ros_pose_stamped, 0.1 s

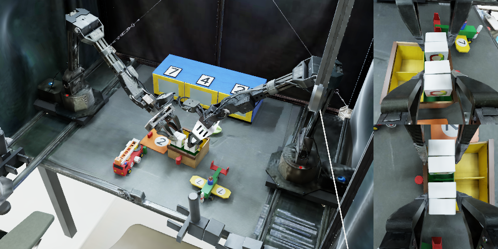R -74 -97 98, -8 51 -86, 98 -11 -16, 37. L -67 -36 95, -19 -86 -47, -98 12 16, 37. Camera -963 -468 1076, 67 30 -68, 41 -91 0
right_pose: {position: {x: -0.0743, y: -0.0968, z: 0.0983}, orientation: {x: -0.732, y: -0.626, z: -0.140, w: 0.229}}
right_gripper: {position: 0.0366}
left_pose: {position: {x: -0.0674, y: -0.0359, z: 0.0947}, orientation: {x: 0.596, y: -0.615, z: 0.287, w: 0.429}}
left_gripper: {position: 0.0368}

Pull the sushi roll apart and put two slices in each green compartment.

right_pose: {position: {x: -0.0751, y: -0.0972, z: 0.0895}, orientation: {x: -0.732, y: -0.626, z: -0.140, w: 0.230}}
right_gripper: {position: 0.0000}
left_pose: {position: {x: -0.0678, y: -0.0368, z: 0.0870}, orientation: {x: 0.597, y: -0.613, z: 0.287, w: 0.430}}
left_gripper: {position: 0.0000}
